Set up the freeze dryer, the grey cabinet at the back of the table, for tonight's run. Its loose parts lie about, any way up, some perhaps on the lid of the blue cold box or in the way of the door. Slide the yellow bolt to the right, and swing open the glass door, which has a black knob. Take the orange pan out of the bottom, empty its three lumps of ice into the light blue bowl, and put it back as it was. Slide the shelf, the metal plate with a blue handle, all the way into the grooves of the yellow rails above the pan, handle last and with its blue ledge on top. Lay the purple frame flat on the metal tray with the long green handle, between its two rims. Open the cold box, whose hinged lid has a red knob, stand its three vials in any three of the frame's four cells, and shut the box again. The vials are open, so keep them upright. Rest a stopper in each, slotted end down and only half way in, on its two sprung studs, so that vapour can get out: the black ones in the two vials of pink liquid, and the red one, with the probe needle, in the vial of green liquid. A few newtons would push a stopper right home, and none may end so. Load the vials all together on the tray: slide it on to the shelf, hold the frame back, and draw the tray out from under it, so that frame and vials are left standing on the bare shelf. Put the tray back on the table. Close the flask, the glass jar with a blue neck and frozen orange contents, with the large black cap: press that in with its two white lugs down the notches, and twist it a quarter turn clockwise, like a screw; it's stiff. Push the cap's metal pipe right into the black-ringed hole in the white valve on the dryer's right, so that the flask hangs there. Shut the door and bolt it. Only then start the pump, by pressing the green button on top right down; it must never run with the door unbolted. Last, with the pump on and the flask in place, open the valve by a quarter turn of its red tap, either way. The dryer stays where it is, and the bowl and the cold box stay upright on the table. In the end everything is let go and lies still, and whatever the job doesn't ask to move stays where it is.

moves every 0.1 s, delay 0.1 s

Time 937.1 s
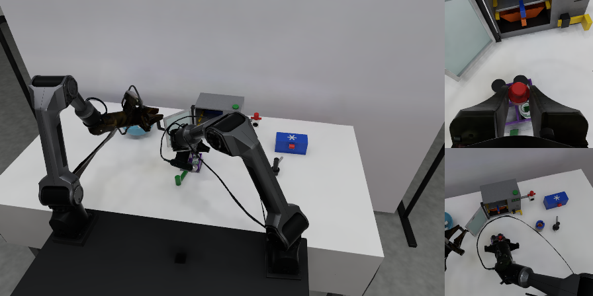C541 R474696481507567574596515477021 L443672499580526555450475583029

R500507501503493489500
R502508501502496493500
R503508501502497494500
R503507500502497495500
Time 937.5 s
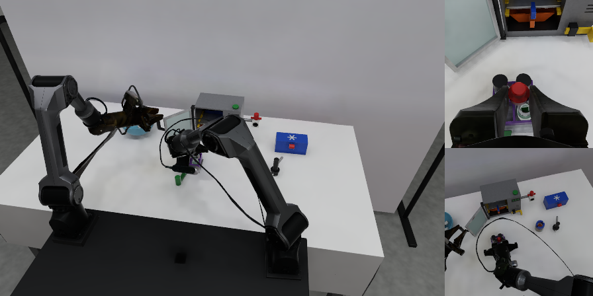C541 R473699481508565576599507484021 L443672499580526555450475583029

R502504500502498497500
R502502500
R502500501
hold
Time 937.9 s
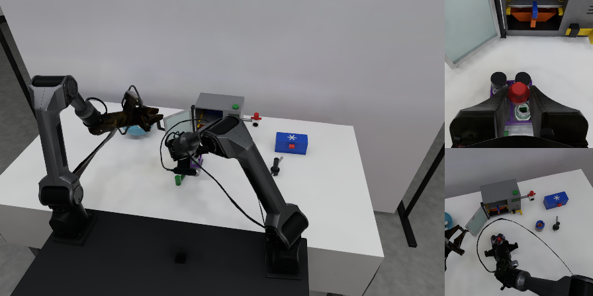C541 R473700481508563577599505486021 L443672499580526555450475583029

R502501500
hold
hold
hold
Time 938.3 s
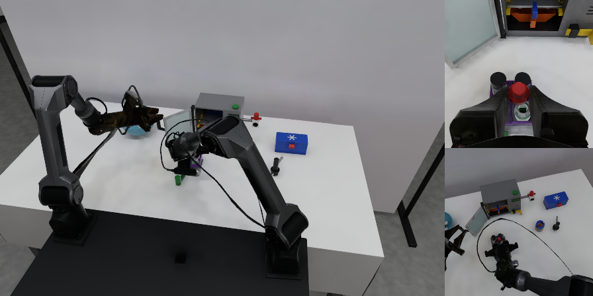C541 R474700481508563577599505486021 L443672499580526555450475583029

hold
hold
R501501500
R502502499
R501505499
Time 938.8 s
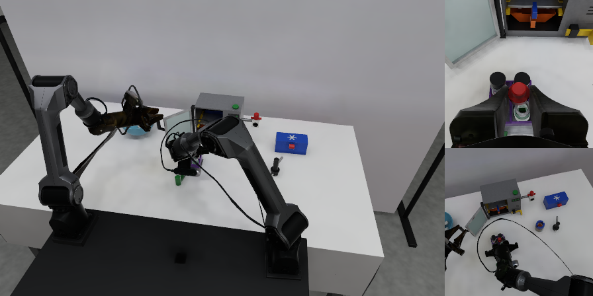C541 R474700481508563577599505486021 L443672499580526555450475583029

R501508500
R500510500
R499510500
R499507500
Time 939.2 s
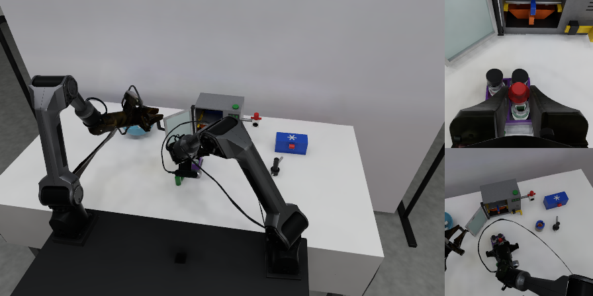C541 R474703481509563577599504486021 L443672499580526555450475583029

R498506500
R498507500
R498507500
R498507500
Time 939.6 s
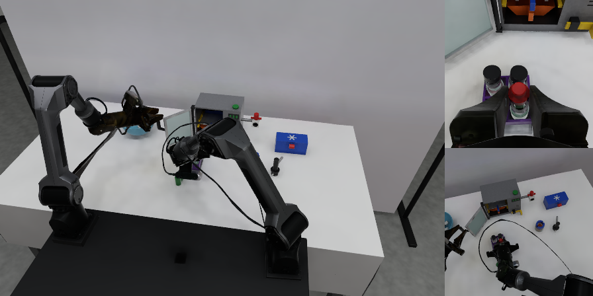C541 R475705481509563577599504485021 L443672499580526555450475583029

R497506500
R497506499
R497505499
R498504499
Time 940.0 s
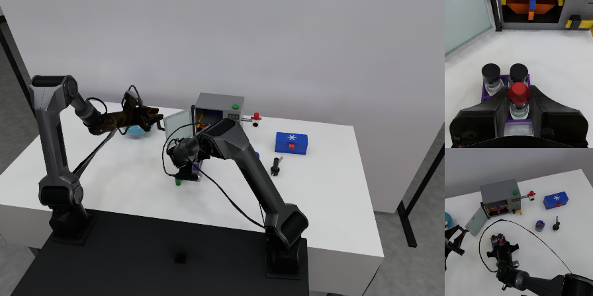C541 R475706481509562578599504486021 L443672499580526555450475583029

R498504499
R498505498
R498505498
R498504498
R498504498
R498504499
R498504499
R499504499
R499503499
R499503499
R499503499
R500502499
R500502499
R501495501
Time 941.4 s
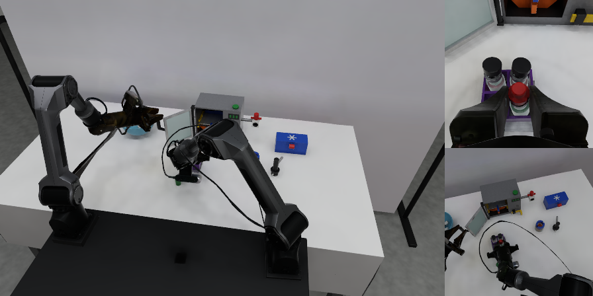C541 R474708481508564577599504487021 L443672499580526555450475583029

R501495501
R501495501
R501494501
R501494501
R502494501
R501494501
R501494501
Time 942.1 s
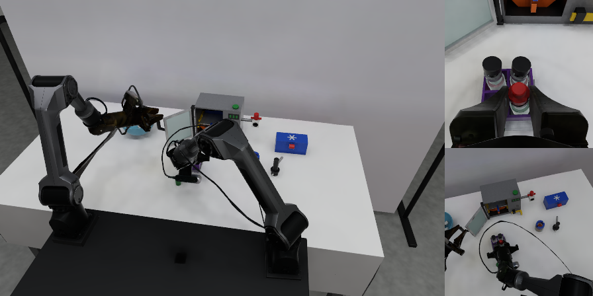C541 R474708480508564577599505486021 L443672499580526555450475583029

R501494502
R501494502
R501495502
R501496501
R501498501
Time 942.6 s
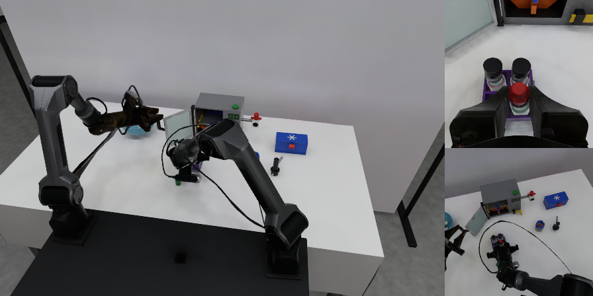C541 R474707480508563577599505486021 L443672499580526555450475583029

hold
hold
hold
R500500501500500499514
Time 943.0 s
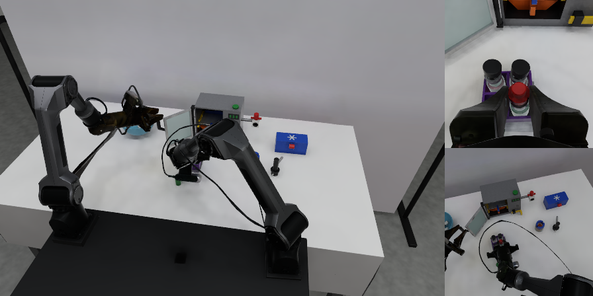C541 R474707480508563577599505486021 L443672499580526555450475583029

R500499500500500499508
hold
hold
hold
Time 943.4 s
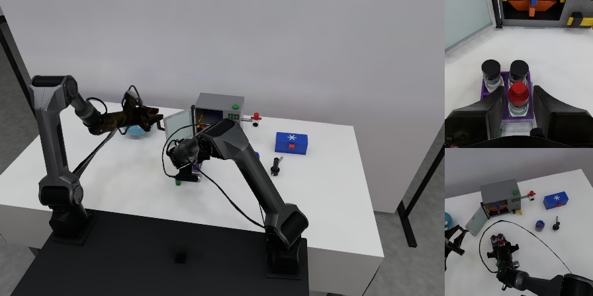C541 R474707481509563577599503486029 L443672499580526555450475583029

hold
hold
hold
hold
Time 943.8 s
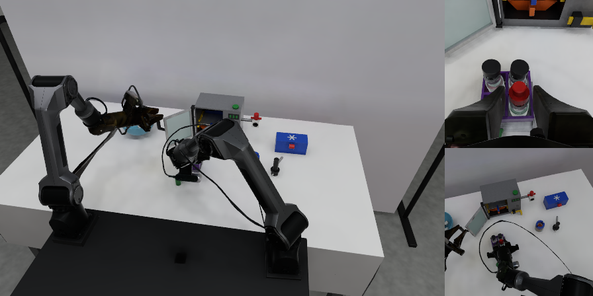C541 R474707481509563577599504486029 L443672499580526555450475583029

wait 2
R499490495 L505500497497493496500
R499479490 L509500494493487492500
R508469492500502501500 L512500491491482490508
R519466494500504501500 L514499491492481491508
R521475497500505501500 L509498493495484493505
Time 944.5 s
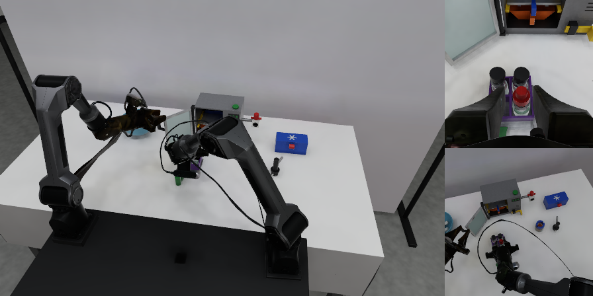C541 R474697479508562578599506485029 L447672497572524565436488576036

R530480504501507501500 L507499493495486495500
R536482509501508501500 L507500492495486496500
R541481511502509502500 L510500491495486496500
R532486509501507501500 L506501493497489497500
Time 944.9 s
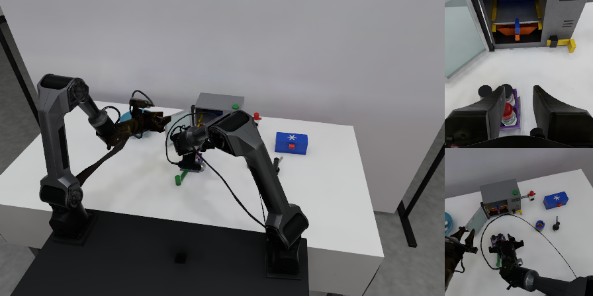C541 R483689481512561578597509478029 L450672494563524574425496566037

R533489509501507501500 L505504490496489498506
R536491510501508501500 L506507485495488498506
R542489512501510502500 L508509481493487498500
R533493510501508501500 L505507486495490499500
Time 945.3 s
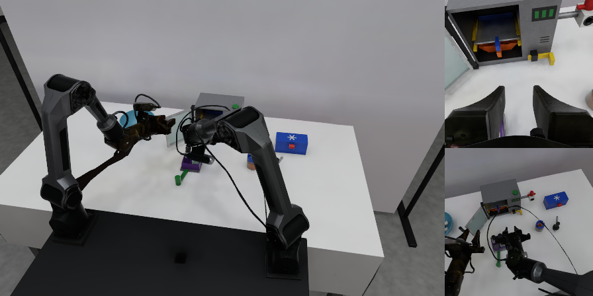C541 R493685485518560578595511470029 L454674491554527580417502556042

R534498510500508501500 L502511483494490501500
R537503511499508500500 L503517477492490502500
R544505513499510500500 L504523470490490503500
R534505510499508500500 L501518478492492502500
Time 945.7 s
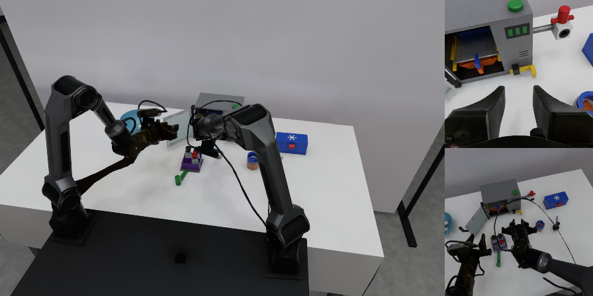C541 R505683489525559577591512461029 L456678484546533583412506546042

R530509509498507500500 L499521477493493504500
R529513510498507499500 L500526472492494506500
R533515512498508499500 L501533466491494508500
R527514509498506499500 L499528473492495507500
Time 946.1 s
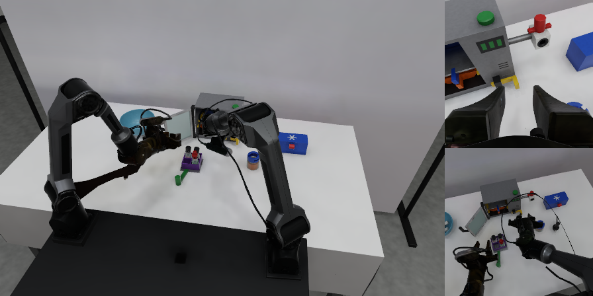C541 R514685492531560574588511454029 L458684477539541583408507539042

R523511507498505500500 L497529473493495507500
R520510507499504500500 L498531470493494508500
R520510507499504500500 L499534465492494510500
R515510506499504500500 L498526473494495508500
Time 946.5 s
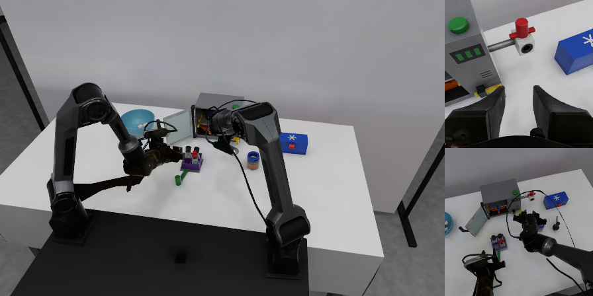C541 R521687494536560571585510449029 L459693467531550581406504534042

R509507504 L499524476495495507500
R504505503 L500522478496495506500
R503505501 L501522478497495506500
R503505501 L500519481497496506500
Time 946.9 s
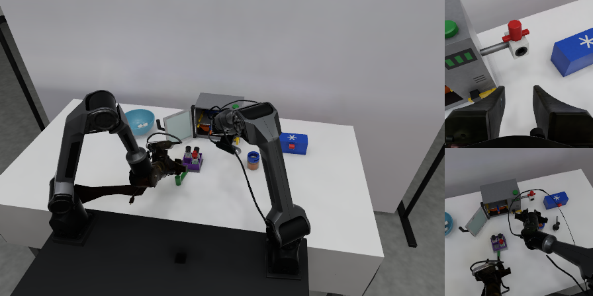C541 R522688495537560571584511447029 L460700460523555580404500528042

R504505500 L499515485498497505500
R503504500 L499512487498498505500
R502503500 L499511489499498504500
L499510490499498503500
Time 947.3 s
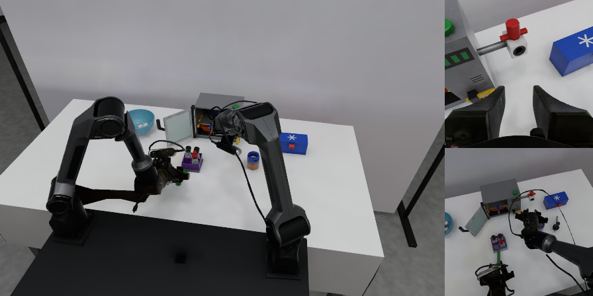C541 R523689495537561570584510447029 L460703456519558580403497525042

L499509491499498503500
L499508492499498503500
L499508492499499503500
L498508493499499503500
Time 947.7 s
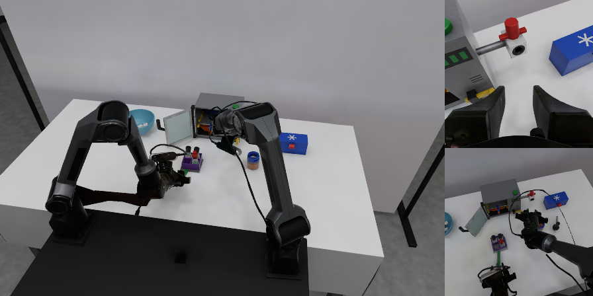C541 R523689495537561570584510446029 L461705454516559579403496522042

L498506494
L498504496
L499503498
L499503498
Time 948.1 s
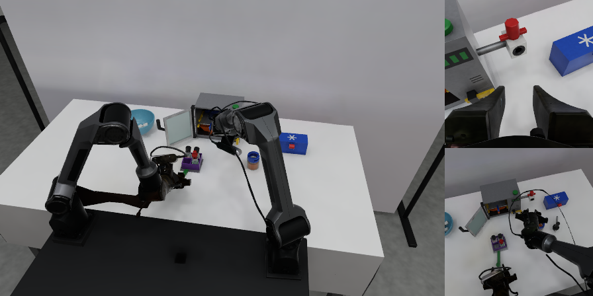C541 R523689496537561570584510447029 L461706453515559579402496521042

L499503498
L498502498
hold
hold
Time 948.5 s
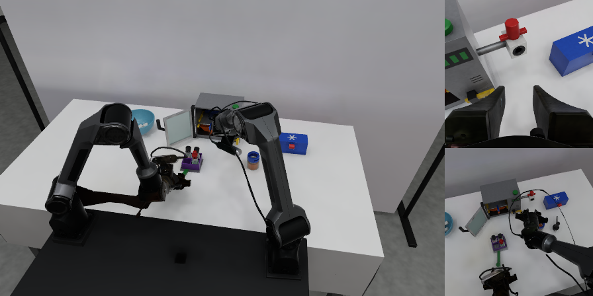C541 R523689496537561570584510447029 L461707452514559579403495522042

hold
L500508504
L501514508
L501516510
L503512510
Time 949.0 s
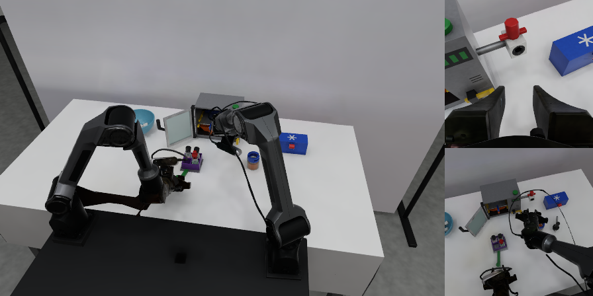C541 R523689495537561570584510447029 L460711453513560579403492523042

L504509510
L504507509
L504506509
L503502507
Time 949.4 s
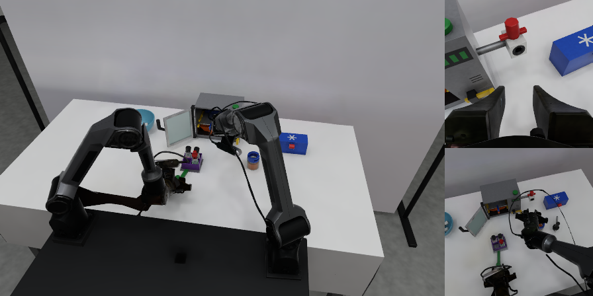C541 R523689495537561570584510447029 L460715455513561578403492523042

L503502507
L503502508
L503502508
L503500507
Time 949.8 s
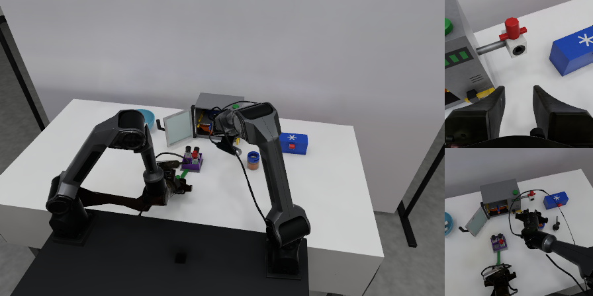C541 R523689495537561570584510447029 L461717456513561578403492523042

L502497506
L502496505502500498500
L502495505502500498500
L502495505
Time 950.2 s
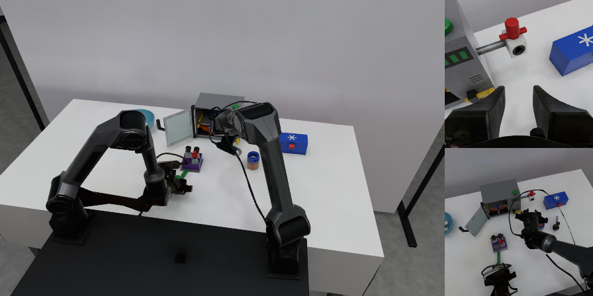C541 R523689495537561570584510447029 L461717456514561578403493523042

L501496504
L501497503502499499460
L501498501501499499460
L501499501500500500472
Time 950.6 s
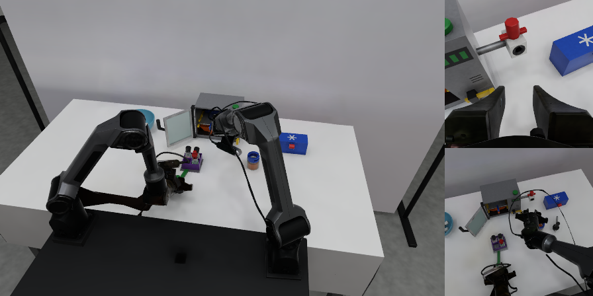C541 R523689495537561570584510447029 L461716457514560579403493523020

L500500500500500500481
L500500500500500500481
L500500500500500500481
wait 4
R515495501500503500500 L500488500
R529491501501506501500 L499476500
R527492501501506501500 L499476500
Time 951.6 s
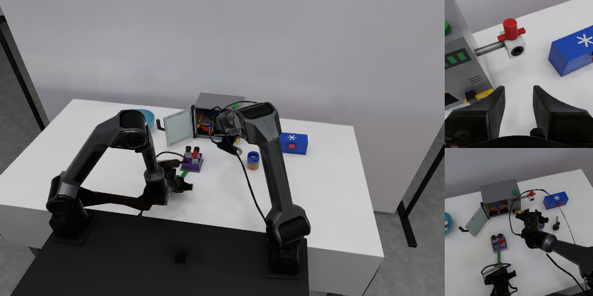C541 R527689496539561569583510445029 L462715457515561578403494523020

R531488501502507501500 L501474506
R533485501503507501500 L504475511
R538484501503508501500 L506474514
R538484502504510503500 L513474523
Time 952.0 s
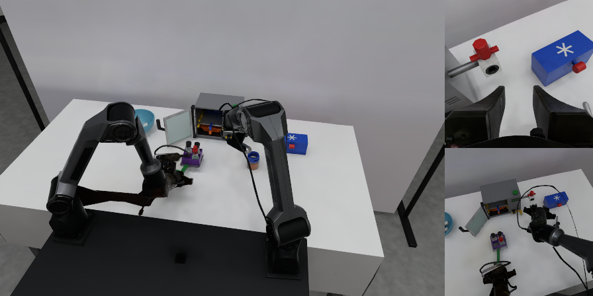C541 R538686496544560566577512438029 L462709459514562578403492523020

R536484503505510506500 L519474530503500498490
R523488504508510512500 L523474535503501498490
R511490505510511517500 L524474537503501498490
R499494505511511521500 L524474537503502498490
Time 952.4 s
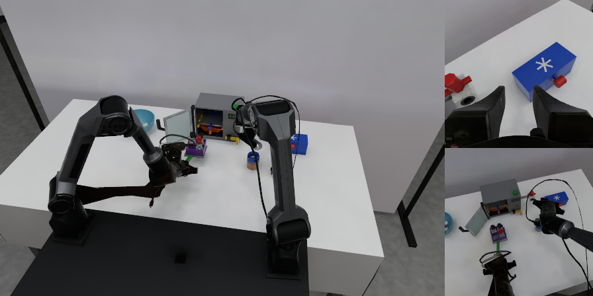C541 R548684497547560565568522430029 L467704469514561578403493523020

R492497505511510523500 L524474537503502498490
R488497506511509524495 L521478535502501498490
R487497507511509524495 L518483533
R487498506510510524500 L513491528
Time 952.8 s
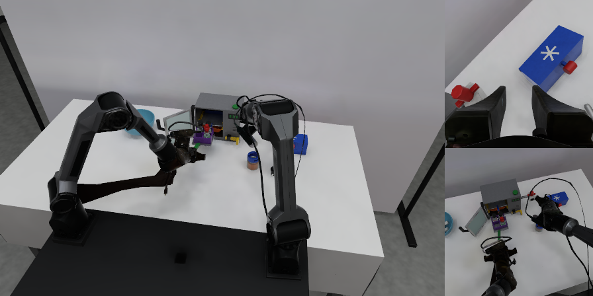C541 R546685498539564566553543427025 L473699480515560579403494524020

R487498506510510525500 L509497523
R487498506509511525500 L506498514
R486498506509511525500 L506495508
R486498505508511524500 L506492504502502499490
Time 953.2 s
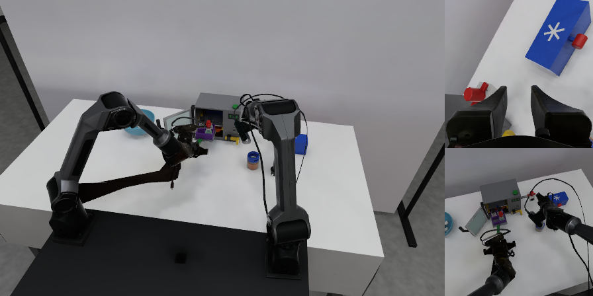C541 R543686499531568567531559426025 L474701485514561578403493522020

R486497506509511524500 L507490503503502499490
R487497506508511524495 L507490503503502499490
R487498506508511525495 L507490503503502499490
R487498505507511525495 L505491503502502499490
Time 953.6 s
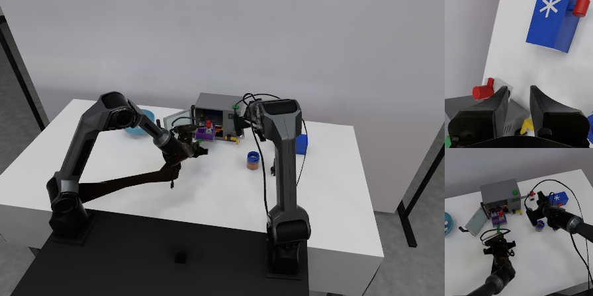C541 R540687500522569569507569428020 L474700485514561578403493523020

R486499505507512525500 L503493502
R486499505507512525500 L502495501
R486499506506512525500 L502496501
R487500506506512525500 L501497501
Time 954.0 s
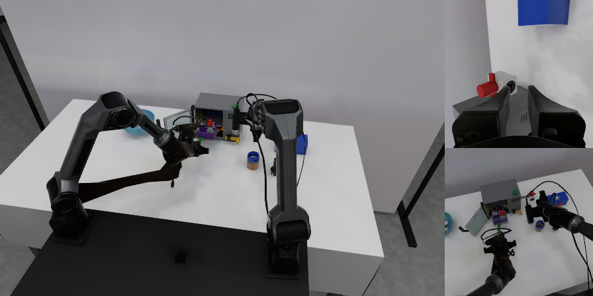C541 R536688501514569571480572434018 L475699485516560579403493525020

R487501505505512525500 L500497500
R487503505505512525495 L500498500
R487504505504511524495
R486503505503512525500
